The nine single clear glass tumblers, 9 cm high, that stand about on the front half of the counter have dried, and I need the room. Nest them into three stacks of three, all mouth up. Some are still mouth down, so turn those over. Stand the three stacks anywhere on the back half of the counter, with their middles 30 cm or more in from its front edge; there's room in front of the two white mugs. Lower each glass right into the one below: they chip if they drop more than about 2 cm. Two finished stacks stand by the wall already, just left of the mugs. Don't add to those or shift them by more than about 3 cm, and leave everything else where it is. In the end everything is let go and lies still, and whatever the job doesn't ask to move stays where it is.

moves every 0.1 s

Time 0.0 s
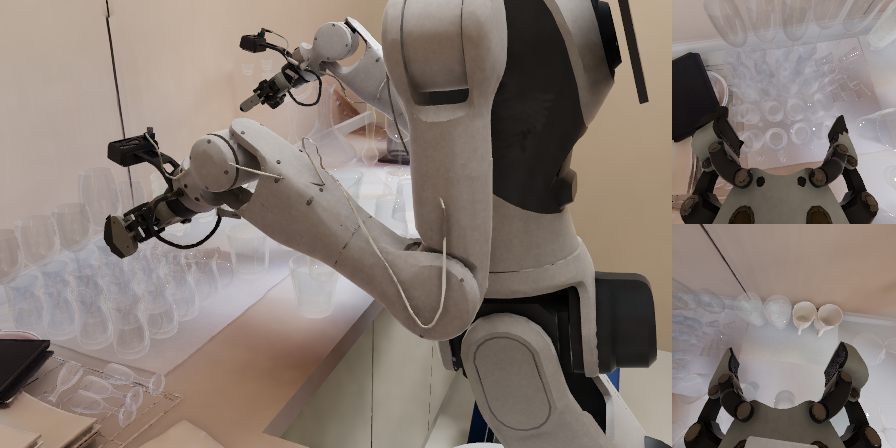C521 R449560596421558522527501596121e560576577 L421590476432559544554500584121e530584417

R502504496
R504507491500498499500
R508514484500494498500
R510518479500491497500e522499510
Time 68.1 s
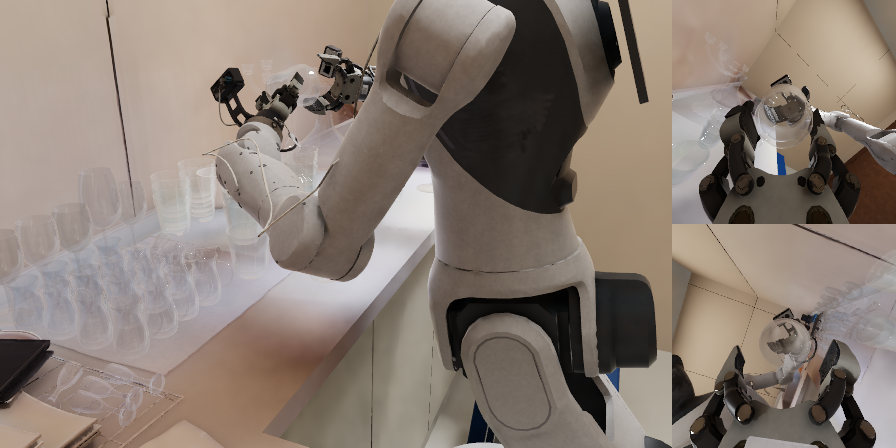C521 R483545582413484453472594519108e610525604 L474545565522462590563435458070e494576436

L499496500
hold
hold
hold
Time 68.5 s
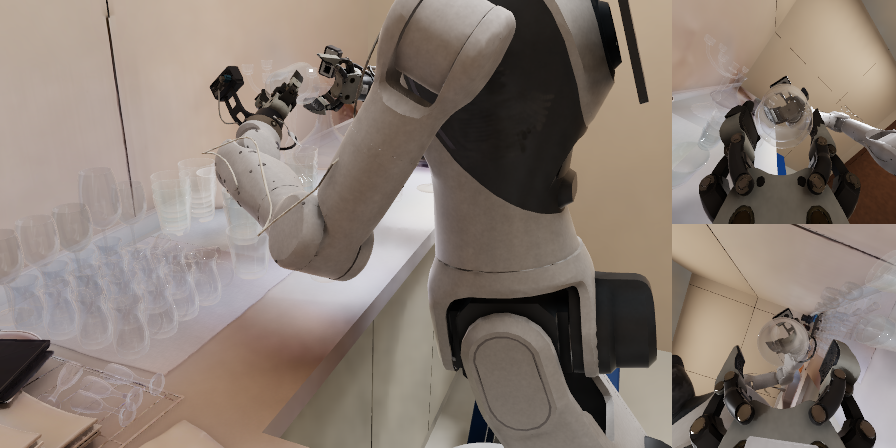C521 R483545582413484453472594519108e609524604 L474544565522462590564436457070e493576436

hold
R495499494
R491498489
R489500481
R488501479
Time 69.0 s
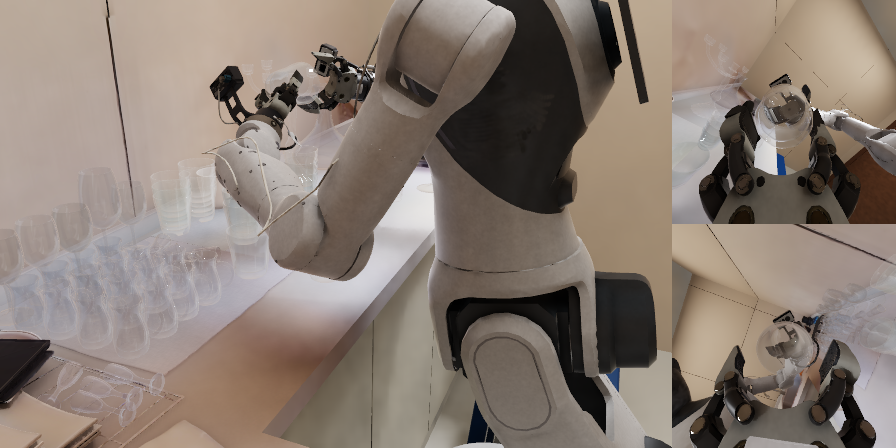C521 R479543578413483454472594519108e606523605 L474544565522462590563436457070e493576436

R491502482
R494502487
R497502494500500499460
R499502497500500500460
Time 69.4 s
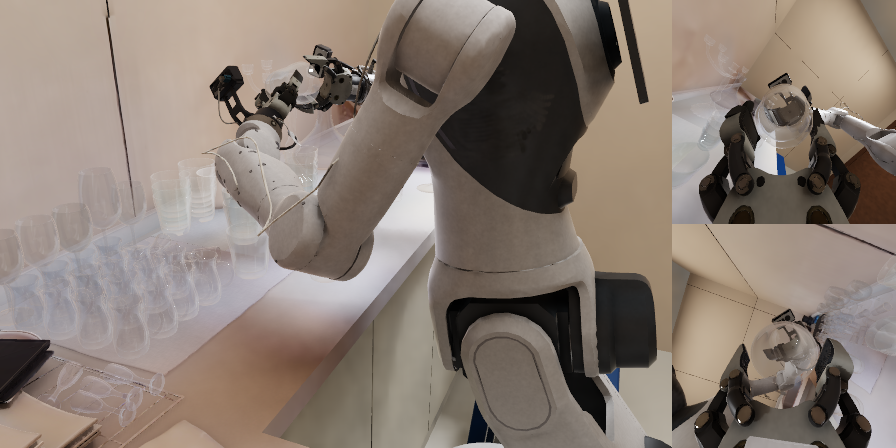C521 R477544575413483454472594519094e603522607 L474544565522462590563436457070e493576436

R500502498500500500468
R500501498500499500471
R500501498501499500471
R500501498501499500471
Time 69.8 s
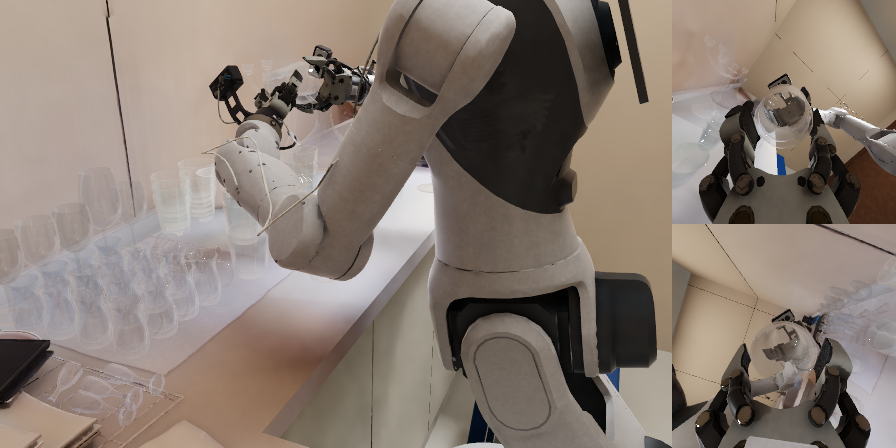C521 R477544575413483454472594519093e603521607 L474544565522461590564436457070e493576436

L501501500500500500525
L501501500500500500525
L501501500500500500519
hold
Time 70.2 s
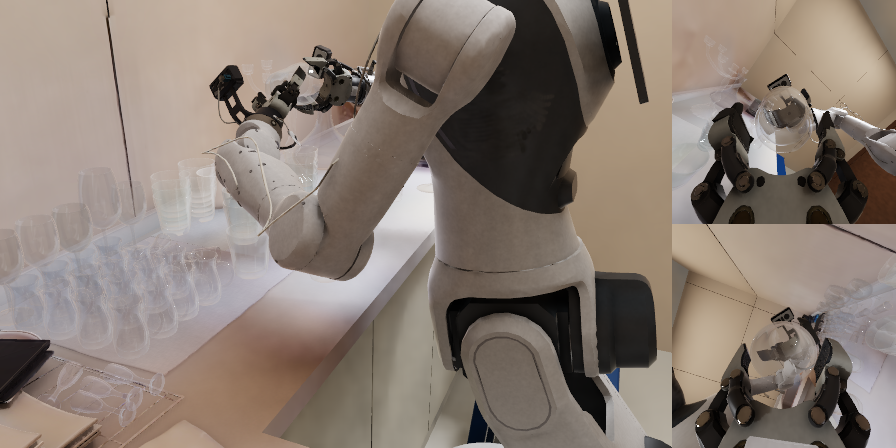C521 R477544574413484453472594519093e603521607 L474544565522461590563436457093e493576436

hold
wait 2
R503500505 L497501495
R507500510 L494500490
R510501519504500499490 L488501484499500501505
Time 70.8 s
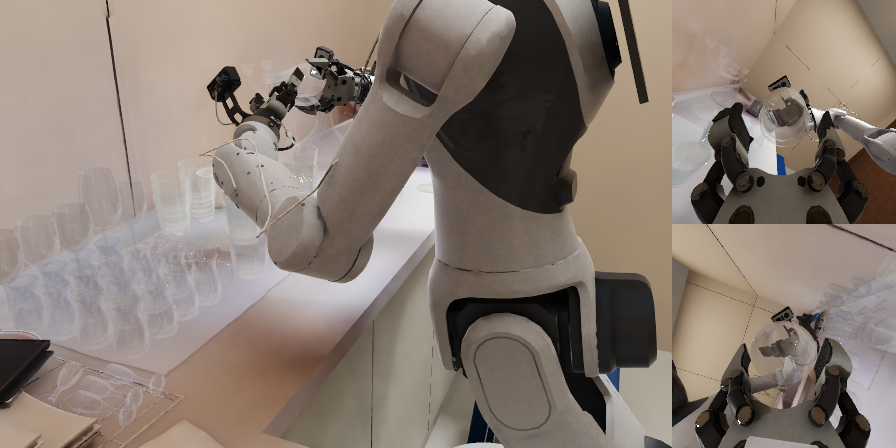C521 R479545576414485451472594520093e604522606 L472544563522461590563436457094e493575434

R511502524508498499490 L486501480498500502505
R506504524513496499490 L491508478494501505508
R500509520517495498490 L497513478490502509505
R495511515518495498490 L502519479488503512507
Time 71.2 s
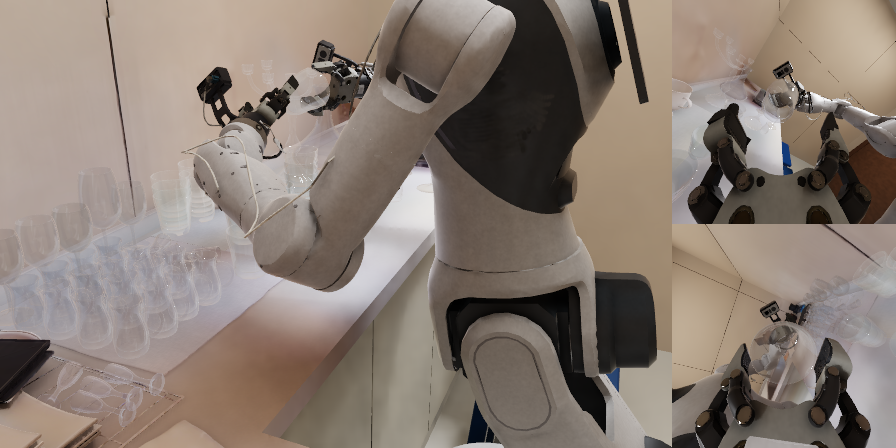C521 R481549583417498444474589536093e606522606 L470548554527473592568438462102e489573425

R493512511518494497490 L505520480487503513505
R492514508518493497490 L508522482486503513508
R491513508517494497490 L510522482486504513506
R491514507517493497490 L510523483486504513500
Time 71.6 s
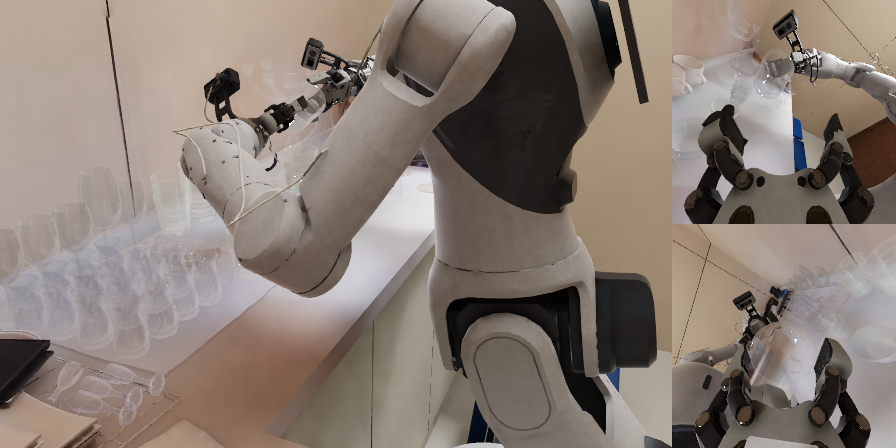C521 R479555586423517438474579555093e599519608 L473557547534497594578445470110e486569416

R490513506518493497490 L509523484487503513500e497493484
R489513505518493497490 L510523484487503513500e498494486
R489513505517493498490 L510522484487503512500
R489514505518493498490 L511523484486503513500
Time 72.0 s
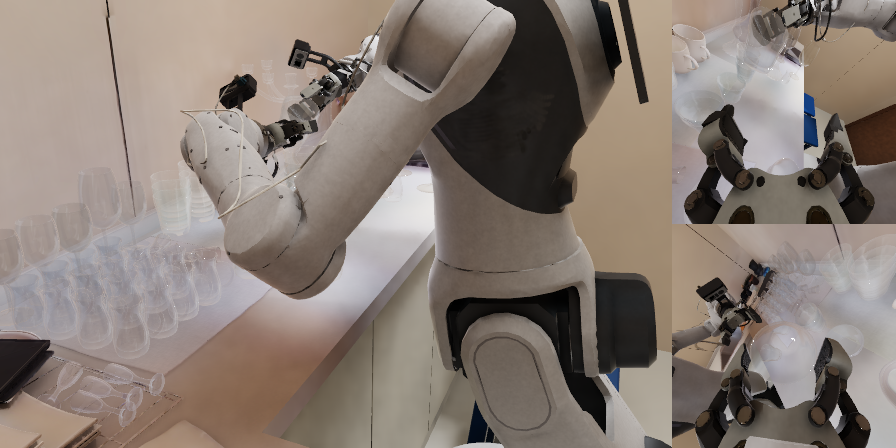C521 R475562588431537437470564571093e591514610 L478567541536521591586455476110e484566410

R489514504518494497490 L512523484486504513500
R489513503517494497490 L512523484487504513500
R488512503517493497490 L511523484486503513500
R488513503518493497490e476483499 L512523485486504513500
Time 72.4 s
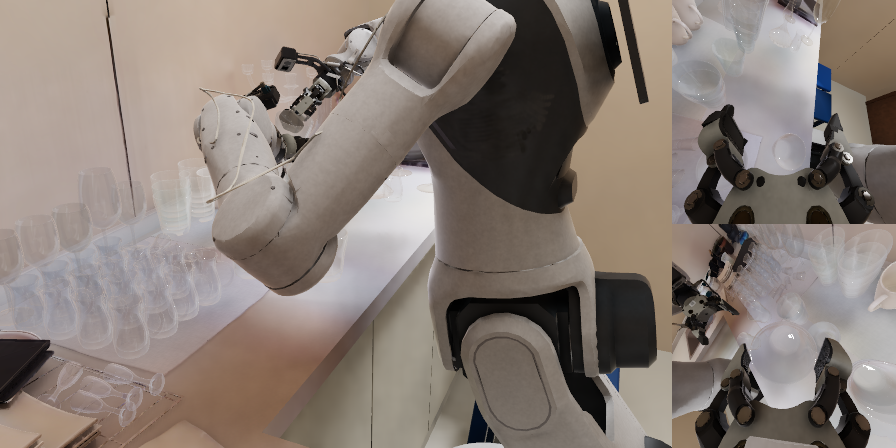C521 R471568589440556443466546582093e582510610 L483577534534546582592467480110e482563406

R488513503518493497490 L512522485487504513500
R488513503518493497490 L511523485487503513500
R488513503517493497490 L512523485486504512500
R488514502517493497490 L512523485486504512500
